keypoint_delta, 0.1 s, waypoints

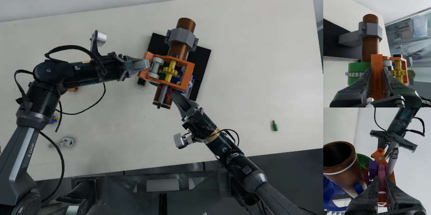R 33 456 42, -67 0 74, -3 -100 -2, 11. L -57 455 131, 85 45 28, 50 -85 -15, 20. Camera 696, -1 100 2, 100 1 0

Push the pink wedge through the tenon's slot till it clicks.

R500500498501517501499483499 L500499501490520500510485494
